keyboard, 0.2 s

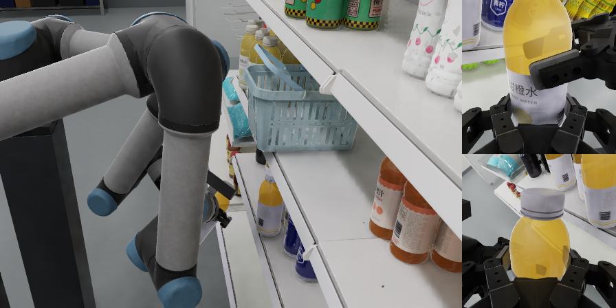R -50 695 1027, 13 56 82, 80 44 -42, 64. L -85 742 1020, 56 55 -61, -44 -42 -79, 62. Camera 506, 0 47 88, 100 0 0

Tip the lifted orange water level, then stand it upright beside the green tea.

R> r11 i3 l8 x40 L> d7 r7 w2 i2 l8 x40
